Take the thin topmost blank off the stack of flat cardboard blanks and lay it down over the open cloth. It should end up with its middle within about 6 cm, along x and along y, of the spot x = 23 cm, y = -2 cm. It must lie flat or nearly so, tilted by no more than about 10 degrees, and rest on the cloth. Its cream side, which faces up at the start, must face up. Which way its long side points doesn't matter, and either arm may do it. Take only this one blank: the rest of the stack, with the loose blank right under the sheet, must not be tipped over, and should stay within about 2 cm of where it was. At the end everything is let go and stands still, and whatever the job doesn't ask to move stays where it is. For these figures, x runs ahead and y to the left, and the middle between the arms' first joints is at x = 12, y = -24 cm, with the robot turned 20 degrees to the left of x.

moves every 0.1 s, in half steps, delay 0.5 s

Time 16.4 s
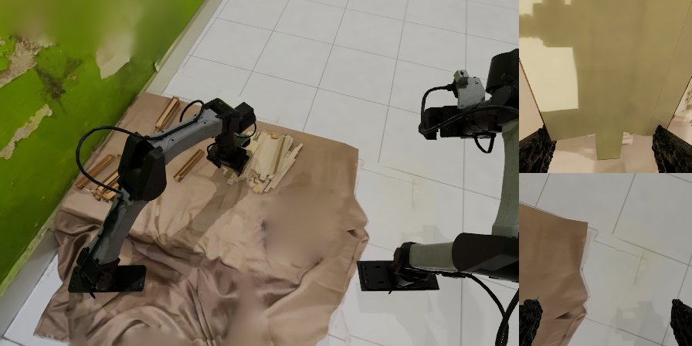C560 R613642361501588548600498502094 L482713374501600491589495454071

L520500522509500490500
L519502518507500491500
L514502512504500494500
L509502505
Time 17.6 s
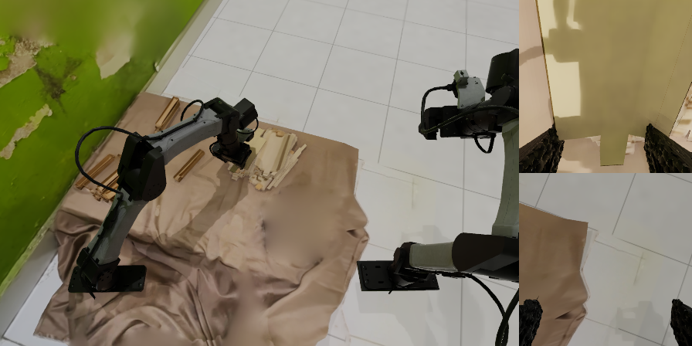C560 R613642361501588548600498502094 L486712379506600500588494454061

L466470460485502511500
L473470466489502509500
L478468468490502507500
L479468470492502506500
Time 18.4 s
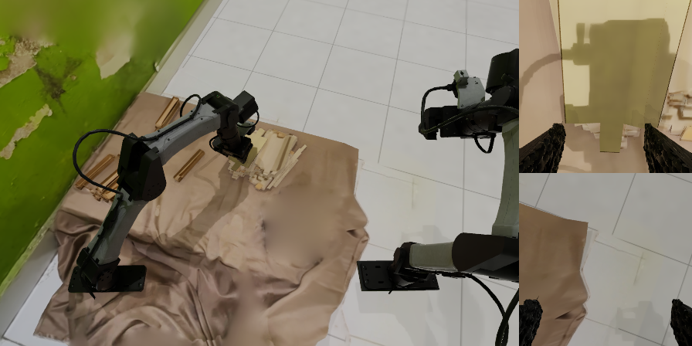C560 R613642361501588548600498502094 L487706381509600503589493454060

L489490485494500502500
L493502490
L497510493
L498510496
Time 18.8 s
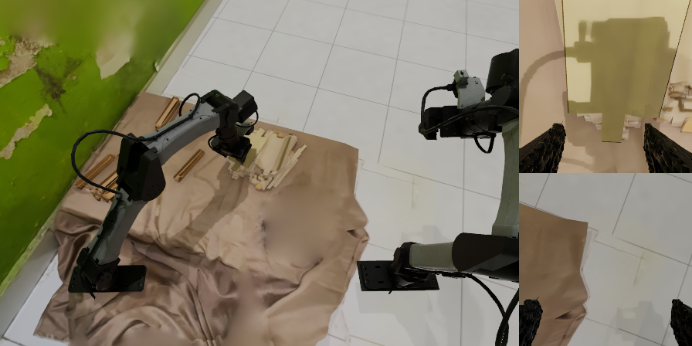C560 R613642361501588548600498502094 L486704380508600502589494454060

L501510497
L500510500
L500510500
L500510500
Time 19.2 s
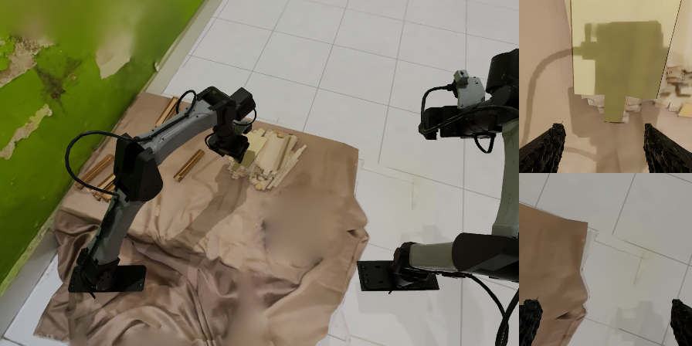C560 R613642361501588548600498502094 L484701378507600501589494454060

L501510497
L501510497
L501508497
L500508500
L500508500
L502508499
L502506499
L503504501
L501504502
L503504501
L503504501
L501504502
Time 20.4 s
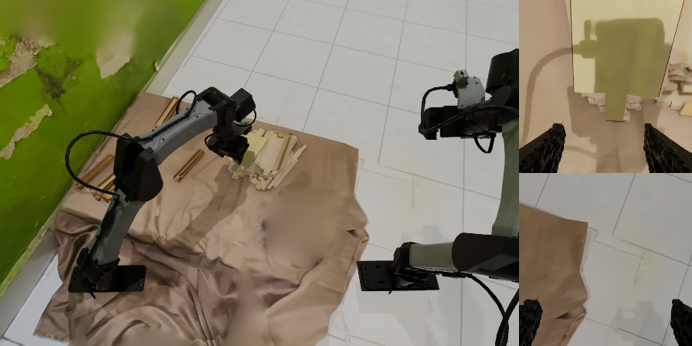C560 R613642361501588548600498502094 L484701378506600500589495454060

L502504504
L501504502
L503504501
L501504502
L501504502
L500504500
L503504503500502500495
L508506508502502499495
L511506511504502498494
L515504515507504497494
L519498518510504493494
L520494522512504493494
L519496520511504495494
L518498516511506495494
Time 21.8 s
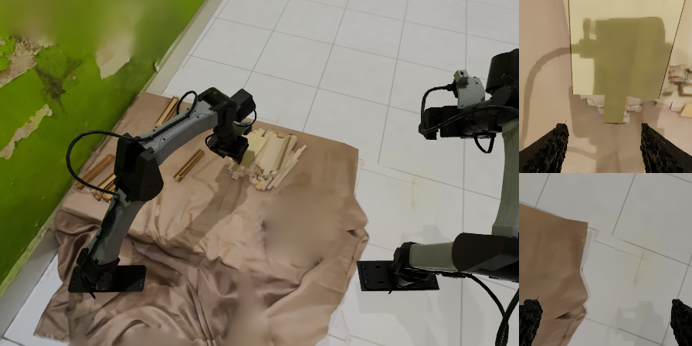C560 R613642361501588548600498502094 L484703378506600500589494454055

L518500516512506497495
L518502516512506497500
L514506513510506498500
L512508512510504498500
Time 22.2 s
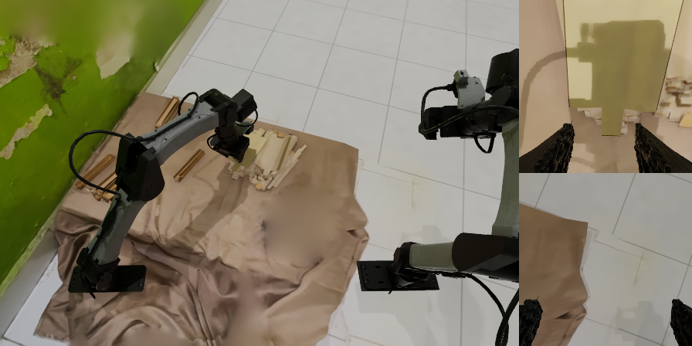C560 R613642361501588548600498502094 L486703380509600502588494454046

L509512511508504499500
L510510513510504498500
L513506514510504498500
L510506513509502501500
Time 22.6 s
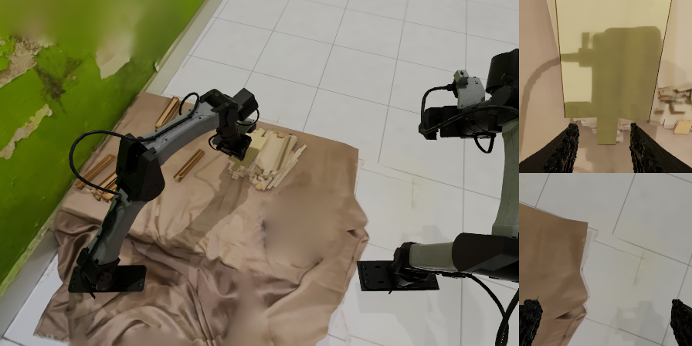C560 R613642361501588548600498502094 L489703381512599506587492452040

L508506509507502501500
L506512508505502502500
L503516507505502502500
L501518508505502502500
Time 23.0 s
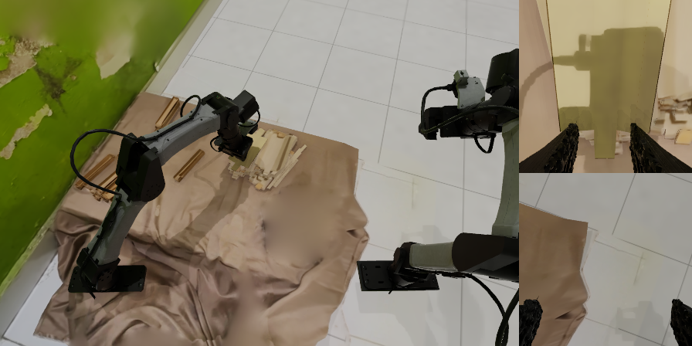C560 R613642361501588548600498502094 L490706382513599507587492451040

L500520504506502504500
L500516504506502504500
L501512506505502502500
L501506508505502502500
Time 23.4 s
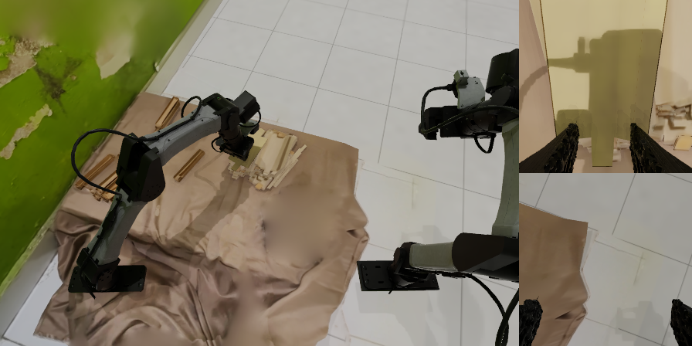C560 R613642361501588548600498502094 L491707383514599508586492450040

L501506506505502502500
L498506505505500502500
L498508505
L498504505
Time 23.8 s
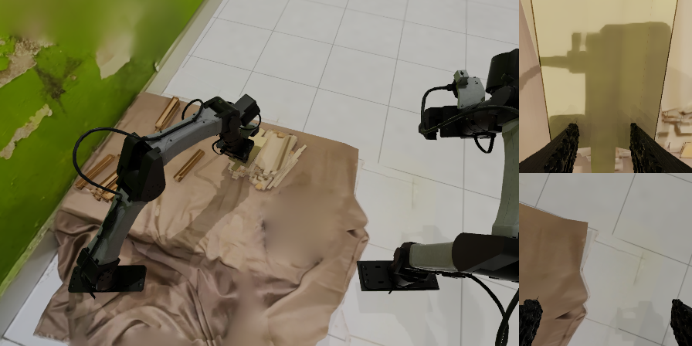C560 R613642361501588548600498502094 L491710383514599508586492450040

L499498507506500504500
L498498505506500504500
L499498507505500502500
L499498507
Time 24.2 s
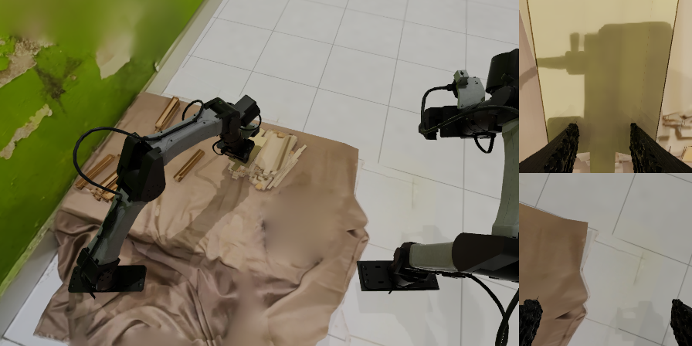C560 R613642361501588548600498502094 L491711383514599508586492450040

L498498505
L498498505
L498498505
L500498504
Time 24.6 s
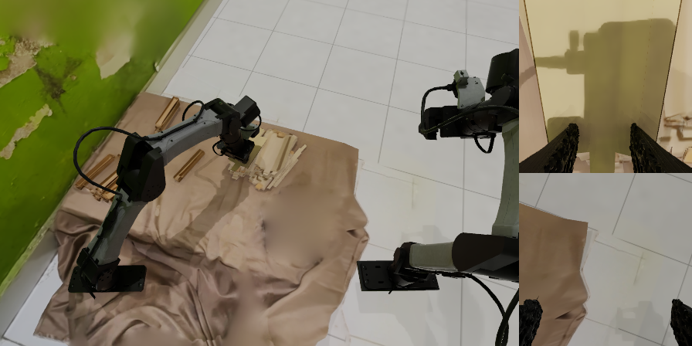C560 R613642361501588548600498502094 L491711383514599508586492450040

L499498503
hold
hold
L498496501
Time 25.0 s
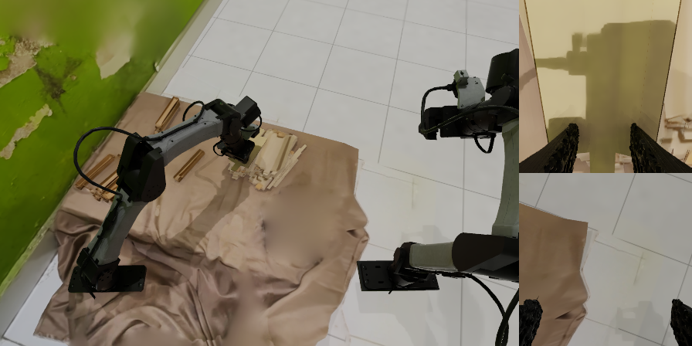C560 R613642361501588548600498502094 L491711383513599509586493450040

L498496501
L498498501
L495500498
L493498494
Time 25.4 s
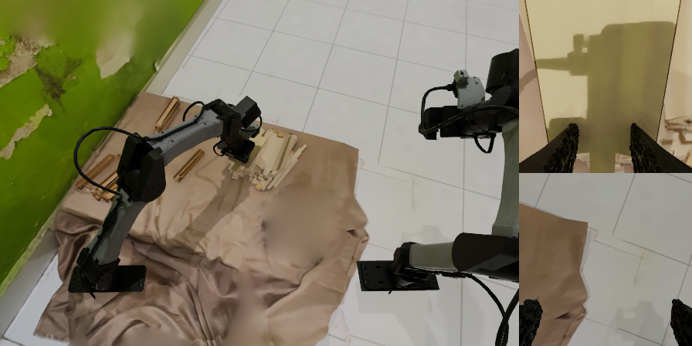C560 R613642361501588548600498502094 L491711383513599510586493450040

L491496493
L488496488499498503500
L485498485
L479498481497496503500
L476498480497494503500
L473498477495494504500
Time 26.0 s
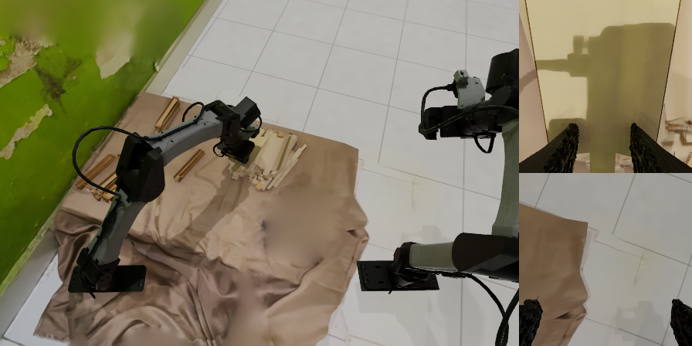C560 R613642361501588548600498502094 L491711383514598510586493450040

L473498472493494505500
L475498472492494506500
L474498470492494506500
L475498472491494504500
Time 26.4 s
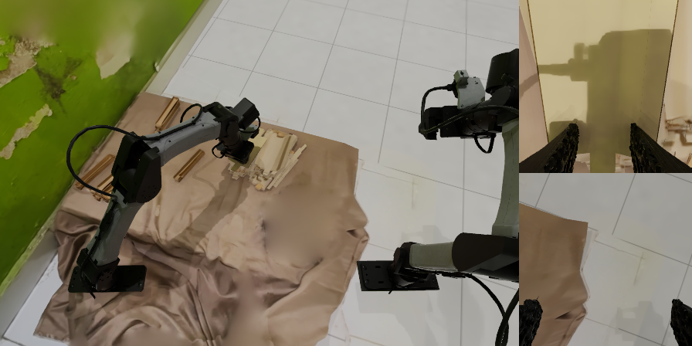C560 R613642361501588548600498502094 L490711383515598513586493449040

L477498471489492505500
L480498474489494505500
L484498477489494505500
L484498477489494505500
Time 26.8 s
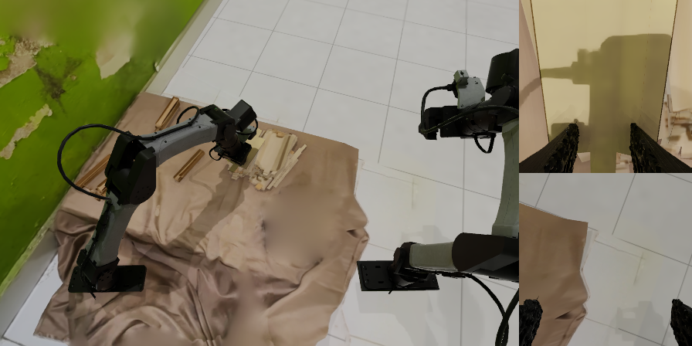C560 R613642361501588548600498502094 L489711382515598515586494450040

L484496477491496504500
L485496476491496504500
L486496478491496504500
L488498483491498504500
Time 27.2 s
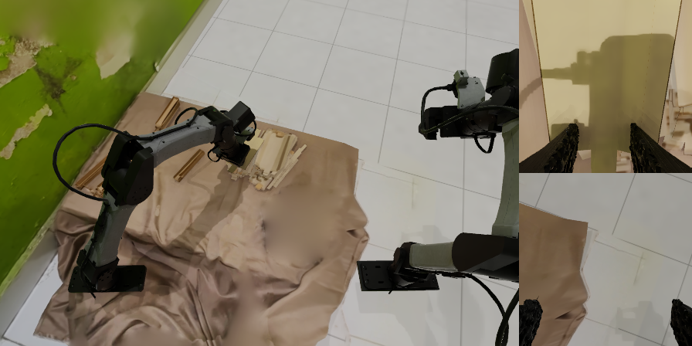C560 R613642361501588548600498502094 L488711381515598515587494451040

L493498488493498503500
L496496491
L502496495
L504494498
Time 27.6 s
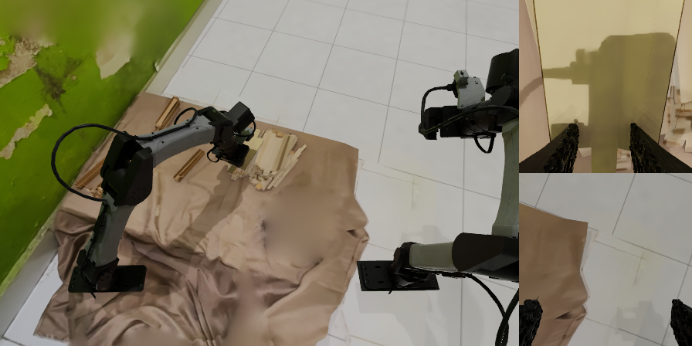C560 R613642361501588548600498502094 L487711380514598514588495452040

L505494502
L506494504
L507496506
L510496509504502494500
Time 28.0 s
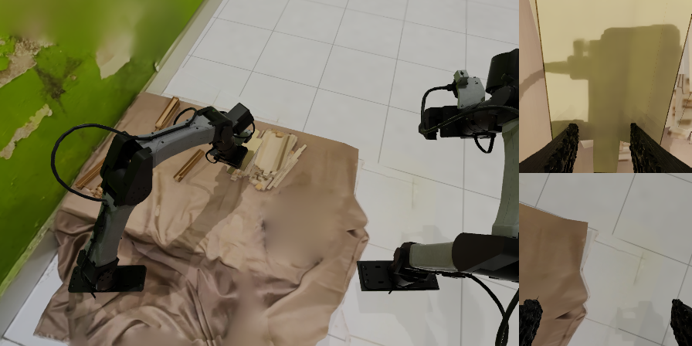C560 R613642361501588548600498502094 L485712379511599511588495453040

L510496509504502494500
L512496508504502494500
L509486505504502494500
L503478503504502494500
